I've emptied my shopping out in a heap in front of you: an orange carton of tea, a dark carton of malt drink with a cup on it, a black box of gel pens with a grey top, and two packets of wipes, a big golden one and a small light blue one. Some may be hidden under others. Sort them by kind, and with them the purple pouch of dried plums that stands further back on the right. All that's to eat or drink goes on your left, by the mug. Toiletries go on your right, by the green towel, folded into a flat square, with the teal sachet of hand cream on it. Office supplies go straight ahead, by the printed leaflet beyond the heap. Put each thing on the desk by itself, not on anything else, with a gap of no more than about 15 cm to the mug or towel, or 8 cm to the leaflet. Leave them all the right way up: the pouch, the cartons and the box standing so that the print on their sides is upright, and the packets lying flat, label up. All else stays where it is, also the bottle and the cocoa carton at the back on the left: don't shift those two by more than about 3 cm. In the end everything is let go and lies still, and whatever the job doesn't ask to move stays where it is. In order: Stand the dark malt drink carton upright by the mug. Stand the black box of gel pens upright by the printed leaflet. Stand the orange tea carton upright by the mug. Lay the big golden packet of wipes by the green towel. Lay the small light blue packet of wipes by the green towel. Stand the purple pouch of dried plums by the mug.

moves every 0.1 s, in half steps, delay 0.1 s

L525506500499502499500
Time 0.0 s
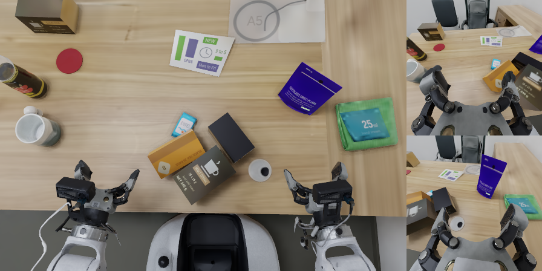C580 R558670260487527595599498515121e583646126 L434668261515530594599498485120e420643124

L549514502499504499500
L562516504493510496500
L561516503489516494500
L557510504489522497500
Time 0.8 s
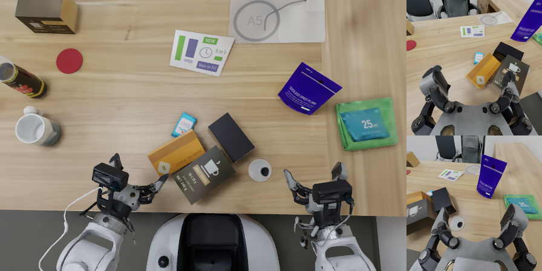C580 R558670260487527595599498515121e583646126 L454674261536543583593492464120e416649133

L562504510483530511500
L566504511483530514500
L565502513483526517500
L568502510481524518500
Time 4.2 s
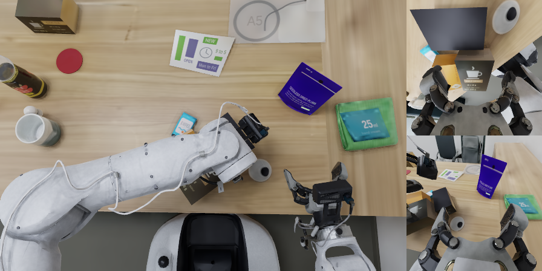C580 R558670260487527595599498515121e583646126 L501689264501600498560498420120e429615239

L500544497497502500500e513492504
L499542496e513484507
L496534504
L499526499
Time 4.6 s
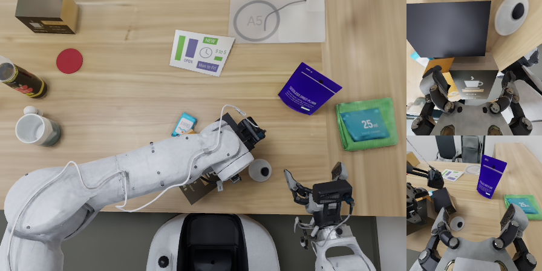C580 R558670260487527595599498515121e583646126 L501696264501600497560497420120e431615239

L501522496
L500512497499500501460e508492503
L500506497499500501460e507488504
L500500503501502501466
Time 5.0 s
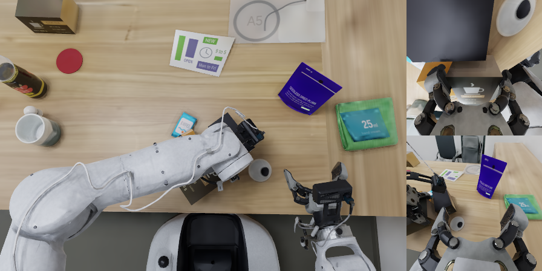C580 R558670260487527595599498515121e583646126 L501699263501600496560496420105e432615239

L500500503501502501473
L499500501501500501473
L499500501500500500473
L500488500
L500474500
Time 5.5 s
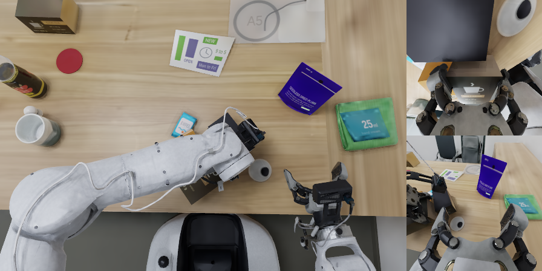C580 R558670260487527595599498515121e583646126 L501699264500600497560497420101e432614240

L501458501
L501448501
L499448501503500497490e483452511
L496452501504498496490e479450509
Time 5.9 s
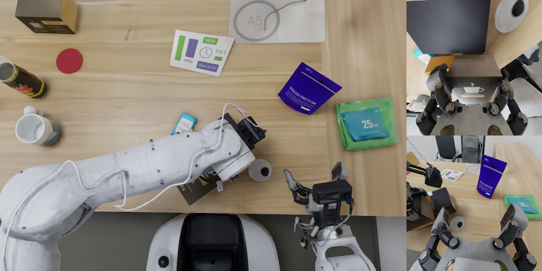C580 R558670260487527595599498515121e583646126 L501691263501600496560496420101e430610241

L491472505
L497490503
hold
hold
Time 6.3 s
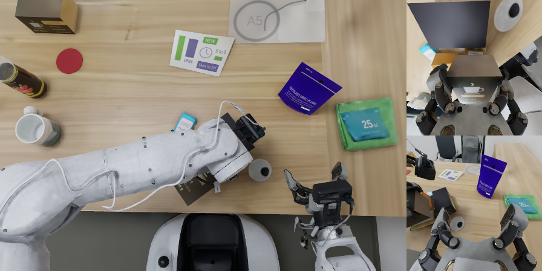C580 R558670260487527595599498515121e583646127 L500687264501600498560498420101e427605242

hold
R477510508497498500500 L492478500504500496490
R454520516496496499500 L480456500509498492490
R446522519492490497500 L465450504517494486490
R449522519486486497500 L456458503522492482490
R452516519483482494500 L446468499522494482490e400478471
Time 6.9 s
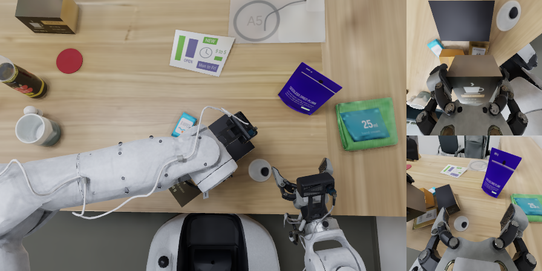C580 R549674264482535592598497521121e583651133 L493679264510599509563501423101e414601239

R453512517482482493500 L442472497522494482490e402484461
R452510519479480490500 L435476499520494483490
R444510520478480488500 L434480494520494483490
R442510523478480488493 L435484496520494483490
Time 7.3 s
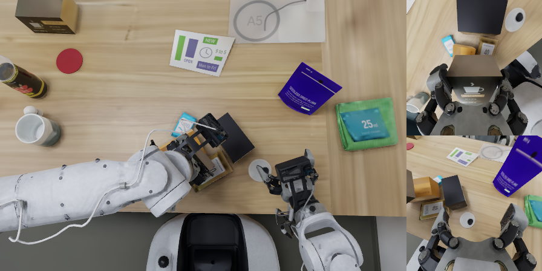C580 R540678266474549583594495533121e585656144 L482675265521595524567504426101e397599231

R437512524475478488493 L434488494517494483490
R439510526473480487494 L432490496519494482490
R440508527473482487500 L432490496520494483490
R443508524475482488500 L431496494520494483490
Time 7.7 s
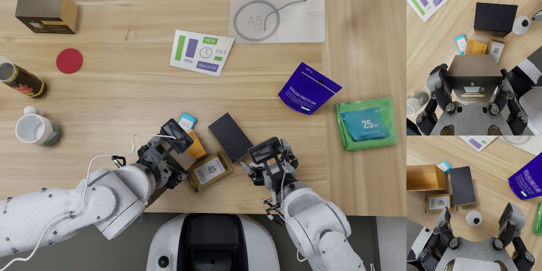C580 R529682270469568566588495547114e583662163 L469672265531587539571507429101e379599216

R449508524478484488500 L432498496520494481490e440504391
R459510520479486490500 L429504496522492479490e448500389
R464512518479488490500 L431504497523492478490
R473522518482490490500e497486572 L431510494523492478490
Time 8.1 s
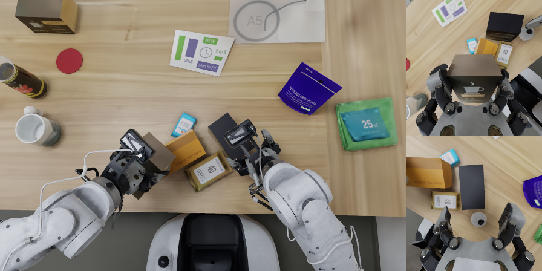C580 R519685275470583547582497558113e576664183 L454671266543570557575508434101e367598193

R476530518485492493500e507482565 L429516496523492478490
R494522511492496494500 L428520494523492478490
R500506506 L427522493524492479490
L428524489520492481490
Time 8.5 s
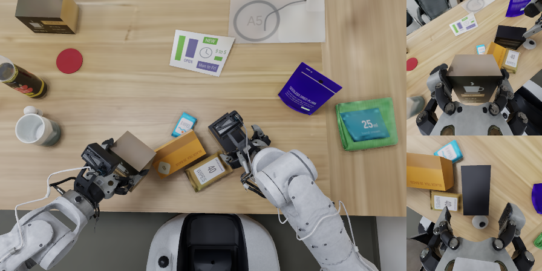C580 R515689277471587540579499561113e576662192 L442672266550551570579507439101e364595180

Re528486515 L430524487519492482490
Re535482519 L431518486517494483490
R506500503 L431518483516496485490
L431516483517496486490
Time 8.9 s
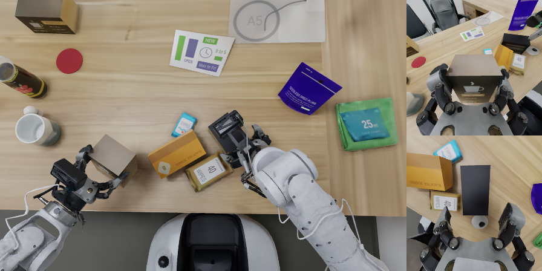C580 R516689277471587540579498561113e580661194 L429675264552532579582504444101e363594177

L432516482514496486490
Re534480518 L434514480513496488490
Re538476522 L433510479513496488490
R507500502 L434510478512498489490
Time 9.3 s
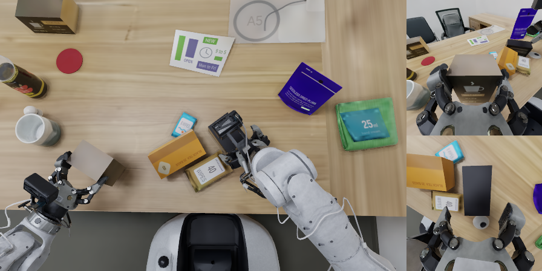C580 R515689277470587540579499561113e582659195 L415677261553516584584502446101e363596177

L434512478510498490490
L434510478509496492490
Re529478519 L438510476507498493490
Re532476522 L461508485504500496490
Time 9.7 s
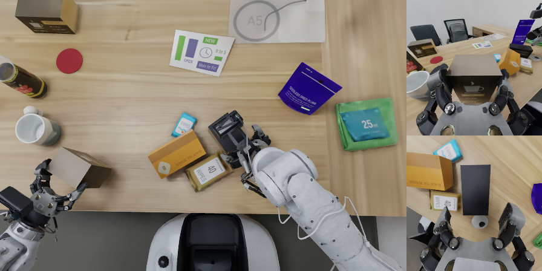C580 R515689277470587540579499561113e584658196 L402678257552505585586500448101e364598179

R504500501 L469510488
L469508488501500496490
L468510487
Re524478519 L475510491e500512492
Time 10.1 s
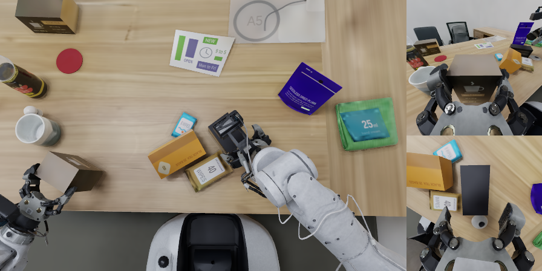C580 R516689277471587540579498561113e587656198 L395679254552502586586499448101e364600179

Re528476520 L485506493e500508489
R506498503 L489508497
L493512496
L496512499
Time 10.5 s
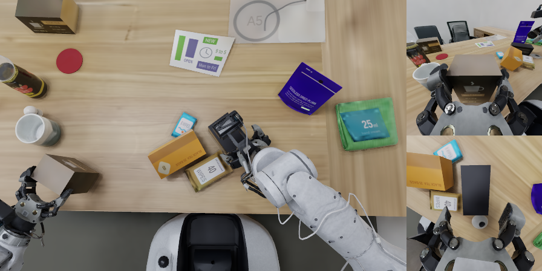C580 R516689277471587540579498561113e590653200 L392681253552503586586499448101e364602179

Re518480516 L496512499
Re522478517 L494514497
R506500503 L494514497
L496510499500500500521
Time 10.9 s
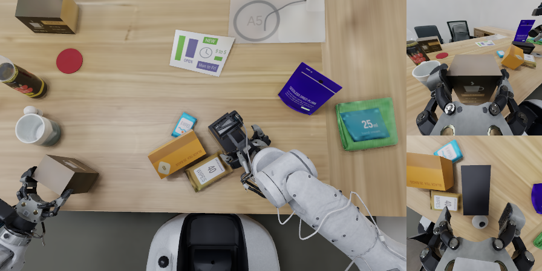C580 R516689277471587540579498561113e592651202 L391683253552502586586499448101e365604180

L499504499501500499521
L501500499501500499516
hold
hold
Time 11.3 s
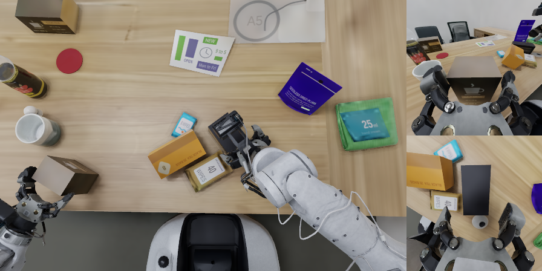C580 R516689277471587540579499561113e592651202 L390684253552501586586499448119e365605180

hold
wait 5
L489492483
L479482464500498497500
R496514507 L471478456503492492500
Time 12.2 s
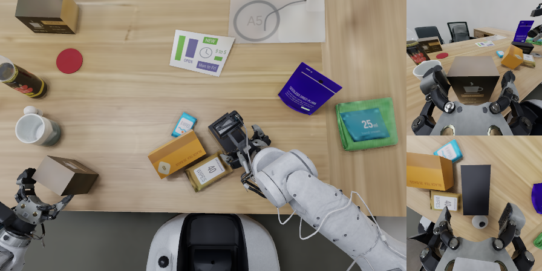C580 R516689277471587540579499561113e592650202 L389683251552501586586499448119e365604180

R493528513 L475478457504488487500
R487536515e491498514 L493468473496486490500
R484540515e490498515 L506456489490486496500
R487536515 L511448503486492505500
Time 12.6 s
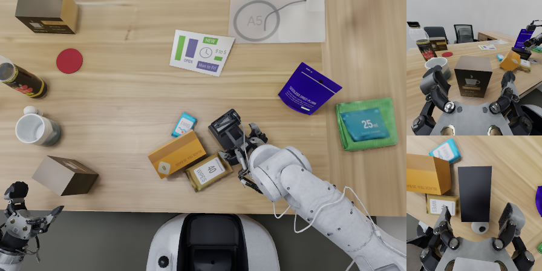C580 R514695280471587541580499561113e591651203 L386677244544499590590493456119e364599175

R487530512 L514450514483498514500
R488522511 L506442506487500515500
R489518508 L500440494491502511500
R493510504500500500460 L497464494496500504500
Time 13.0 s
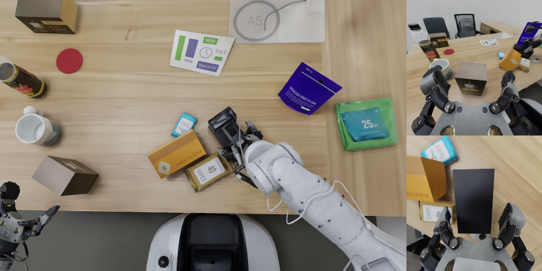C580 R513700283471587540580499560113e588651205 L388668244542514590591496458119e364583167

R494502500500500500460 L499484499e503482503
R497498500500498500460 Le500494508
R497500500500498500469
R497498500500500500469
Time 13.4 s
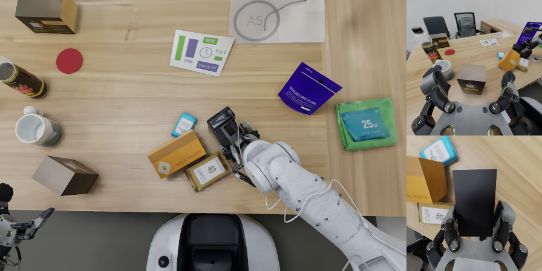C580 R512701283471587540579498561084e588652205 L388665243541515590591496459119e365578165

R497498500500500500469
R497486500
R497472500
R497462503501500504490
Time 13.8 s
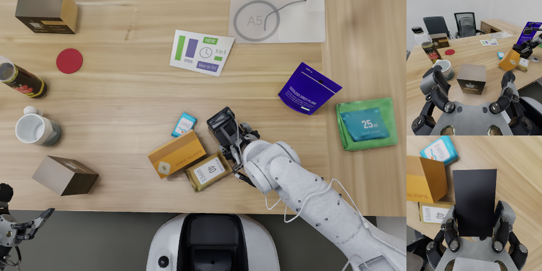C580 R512700282471587539579499561084e588651205 L388665243541515590591496459119e365578165

R500462506
R504470504500502503490
R500474503
R501478504501500504490
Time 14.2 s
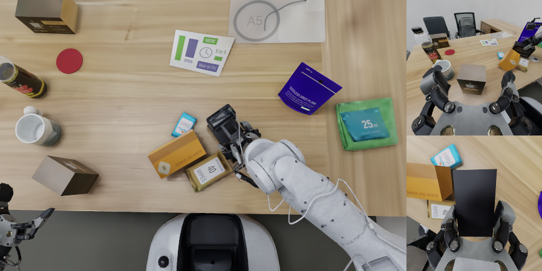C580 R512694283470587539579500561084e588650206 L388665243542515590591496459119e365578165

R500480503500500506490
R503482503500502506490e514488506
R500482503e514486506
R501482504501500504490
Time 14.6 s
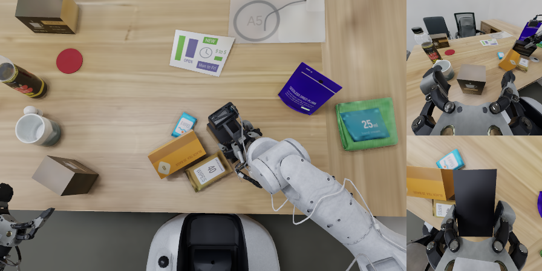C580 R512691283467586539580504560084e590649207 L388665243542515590591496459119e365578165

R499488501
R503494503
hold
hold
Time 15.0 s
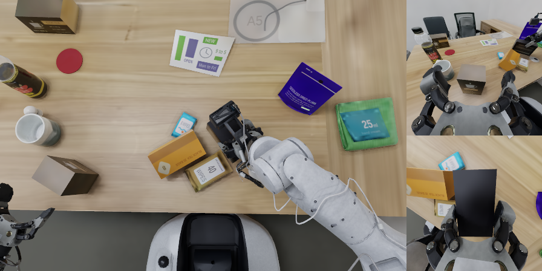C580 R512689283465585539580505560084e591648207 L388665243542515590591496459119e365578165

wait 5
R497486500497500508490 L525502509
R497474500495500515490 L551502515
R497472503494502523490 L565500518500500497500
R493478501491502528490 L566500520501500496500
R492484500489502532490 L569500520503502492500
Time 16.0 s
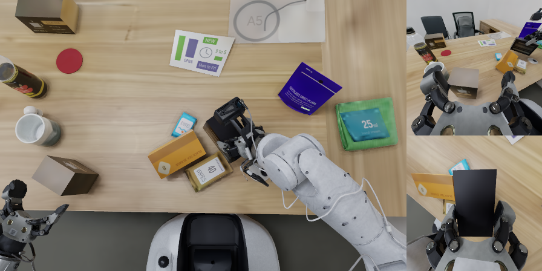C580 R510684283451580535577521560084e593649204 L399665246542515590591495459119e364581167

R492486500489504535490 L569498520503502489500
R492488500487504535490 L568498518503500486500
R489488500487504535490 L566498517502502482500
R483486500489504535490 L565498515502504479500
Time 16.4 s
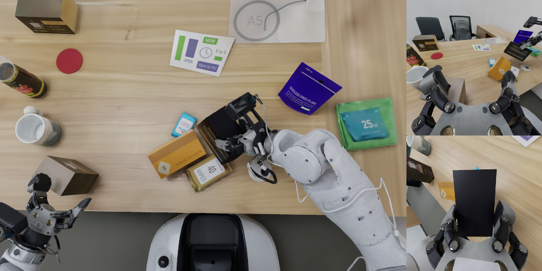C580 R509681283434569530571542557084e593651201 L412665250543510590590488458119e363586170

R479486495488502537490 L562496515502504476500
R479488495487502535490 L561494514499506473500
R479488498487504535490 L559494512499508470500
R475486497487502535490 L558492511496508467495
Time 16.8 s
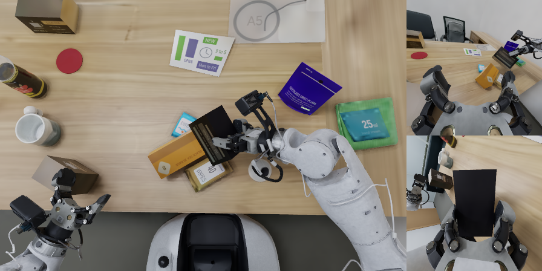C580 R505678282417550526556566550084e591654196 L426665253548500588583469454119e363595175

R473488495487502535490 L556494510494510467495
R473488495487504535490 L554496510491514467495
R472488494485504536490 L552498511489514469500
R472486494485502536490 L546500511488514470500
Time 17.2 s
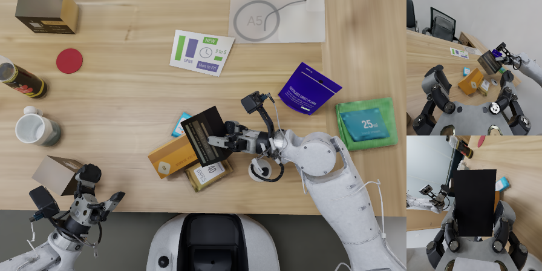C580 R500676281408532524540581544084e587657194 L437664254554494584571449451115e364602178

R473488495487502535490 L544504511485516470500
R473488495487502535490 L539506512481516474500
R473488495485504536490 L539506512479516476500e506520503
R473486495485504536490 L537504512479516476500e504518501
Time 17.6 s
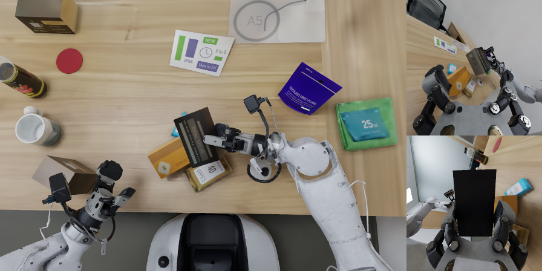C580 R495673280403507524515593534084e579661192 L448665256563492577549427452114e366607182

R472486494485502536490 L531508509475514477500
R472486494487502535490 L530508508475514480500
R472486494485502534490 L530504510476514481500
R468480492488502528490 L528504512476512484500
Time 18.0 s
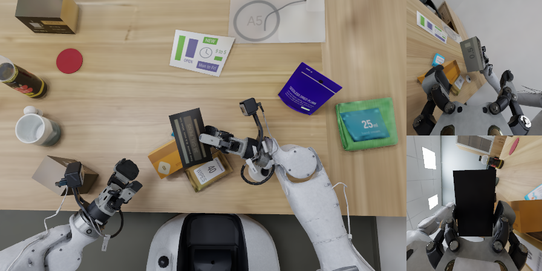C580 R490671279404487526494596526084e573664190 L454667257569495572533414462114e366609183

R465474492493502521490 L524502510479510487500
R476480495496500513490 L514498506487506493500
R489490497e482504495 L514500506487504493500
R494498497e487502496 L518502507482506490500
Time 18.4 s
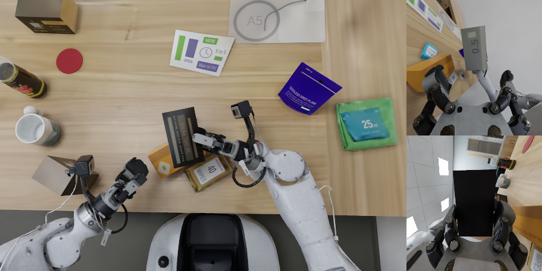C580 R485668278407477528482596521084e567665189 L458667258573499568523406475114e367610185

R496498499 L522500509487506493500
L520500512
R496500499 L514502512
L511502512497500500500
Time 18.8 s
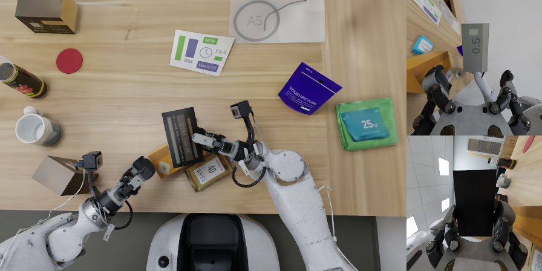C580 R485668278407476528482596521084e566665188 L462667260575500566519404479114e367611186

L510502510
L513500510
L513502510499502499500
L506502506
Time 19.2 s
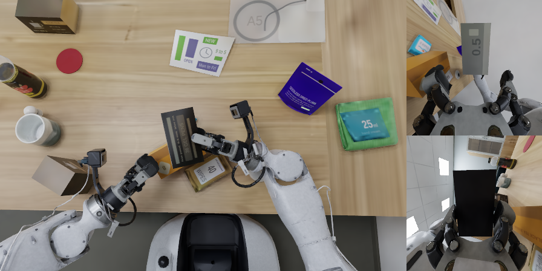C580 R485668278407476528482596521084e566665188 L464667261575501566518404481114e368612188

hold
hold
hold
L510498513501498504500
L521496522503498506500
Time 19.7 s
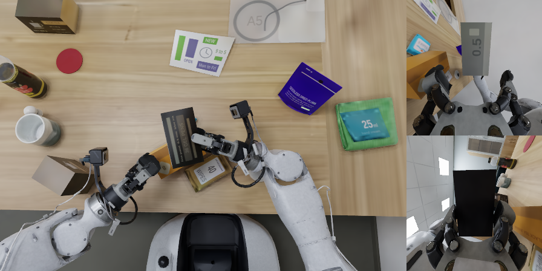C580 R485668278407476527482596521084e566665188 L465667262575501566518404481114e369613189

L531492526
L529496525501498501500
L522498520
L517500514
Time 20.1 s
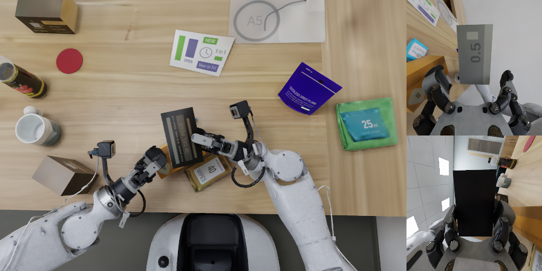C580 R485668278407476527482596521084e566665188 L470667267574502567520404480114e370616192

L514500514
L512500513
L511500512
L510502510
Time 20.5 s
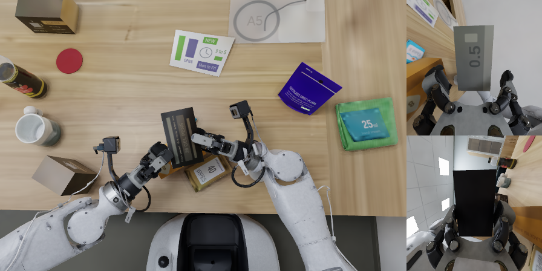C580 R485668278407476527482596521084e566665188 L473667269574502567520404480114e372618194

L510502510
L510502510
L504502507501500501460
L500500503500500503460
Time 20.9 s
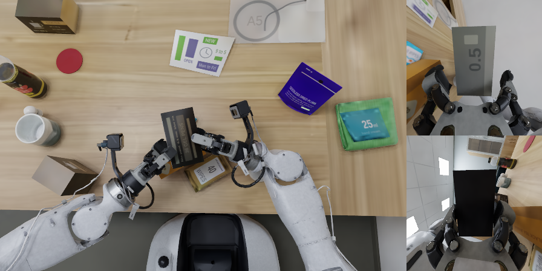C580 R485668278407476527482596521084e566665188 L475667271574502567521404480108e373619195

L500500500499500501460
L500498500500500500470
L501500501500500500476
L501500501500500500478
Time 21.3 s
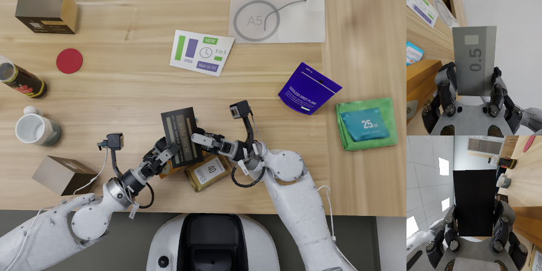C580 R485668278407476528482596521084e566665188 L475667271574503567521404480075e373619195

L501500501500500500478
L500500500500500500478
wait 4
R500500500500500500529
R500500500500500500529
R500500500500500500524
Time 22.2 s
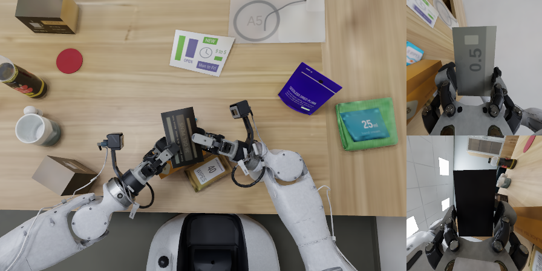C580 R485668278407476528481596521097e566665188 L475667271574503567521404480075e373619196

R501500499500500500506
hold
hold
hold
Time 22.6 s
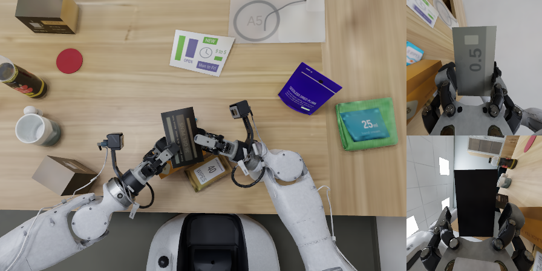C580 R485667278407476527481596521112e566665188 L475667271574503567521404480075e373619196

R524508491500502497500
R546514481
R552518467502506490500
R545516454505508485500
R536516443505510482500 L513500510494506500490
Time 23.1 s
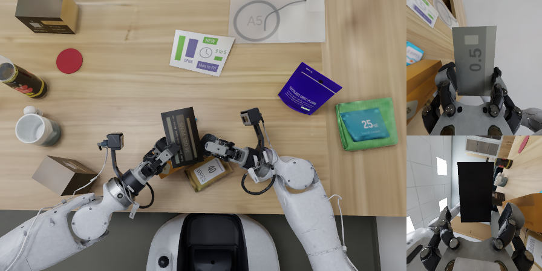C580 R493670272406481530488596524112e573665179 L475667271574503567521404480075e373619196

R532518441505510482500 L525502520489510500490
R528518437503508483500 L535500536491512508490
R527520438503508483500 L539502540494512520490
R525520437503506486500 L542506546497512525490
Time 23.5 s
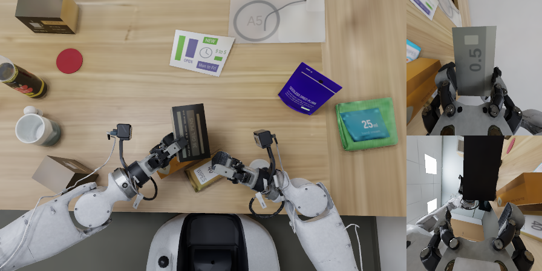C580 R499673261407491535501596527112e580664167 L480669275578512561525404486075e375619200

R527520438502504487500 L543510547499512528490
R531520440502504490500 L542518549501510533490
R534518443 L542520549501508533490
R522512465 L543526547502508534490
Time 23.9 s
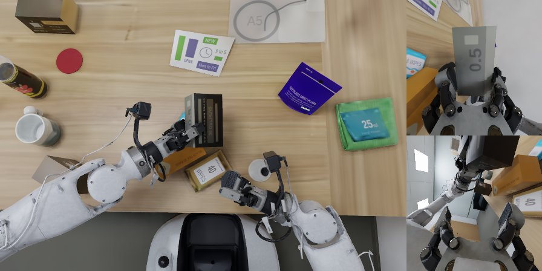C580 R504676249407497538508595529112e586660155 L488673284578531554545412486075e381619210

R510504490 L542530546501508535490
R503498503 L539530543501508535490e554506551
L536528543502508537490e557506548
L533528540502504537490
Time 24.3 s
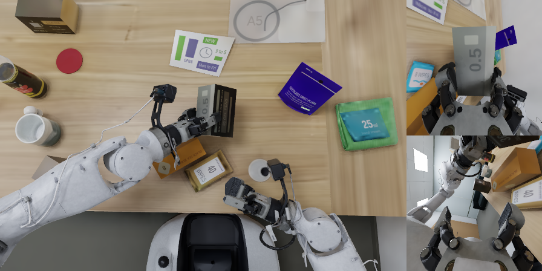C580 R506677246407498538509596528112e588658151 L495681293570552549566427483075e391620221

L533526540502504537490
L532528533502506537490
L528526532502506537490
L525528529501506538490
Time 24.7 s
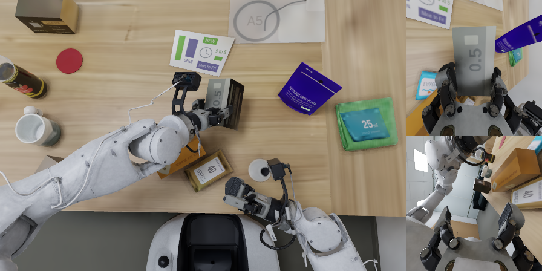C580 R506677246407497538509596528112e588658151 L501687300555569548583448480075e405618231

L524528527502506540490
L519526526502504537490
L518524524504504535490
L515522522502502534490
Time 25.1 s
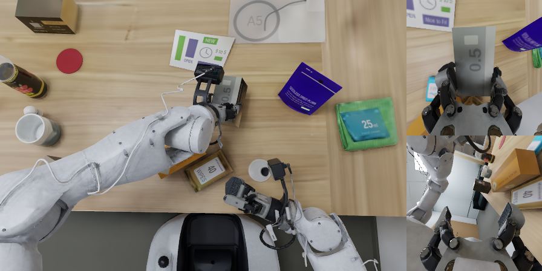C580 R506677246408498538509595528112e588658151 L505693304536581546593472476075e421614238

L512522519502502531490
L510522519502502528490e575500503
L508522517501502524490
L505516509500500514490
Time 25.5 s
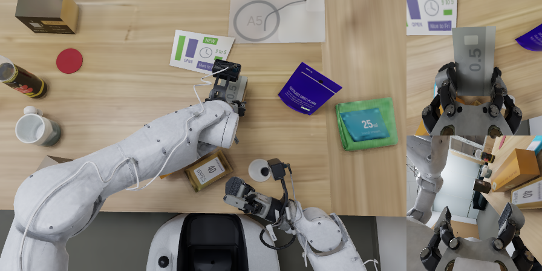C580 R506677246408498538509595528112e588658151 L508697308519587546596493474074e436612240

L501514507501500507490
L498514507
L500516503
L501516501
